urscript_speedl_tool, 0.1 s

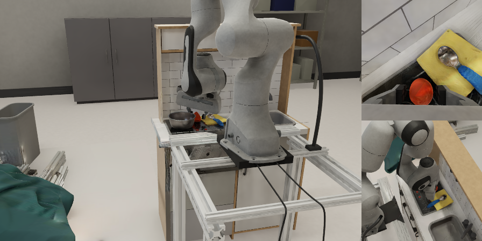R 72 467 1347, -5 98 20, 92 12 -37, 48. Camera 499, 0 34 94, 100 0 0

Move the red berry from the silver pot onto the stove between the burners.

speedl(in_tool([0.022, -0.014, -0.177, 0.00, 0.00, 0.00]), a=5)
rq_move(95)
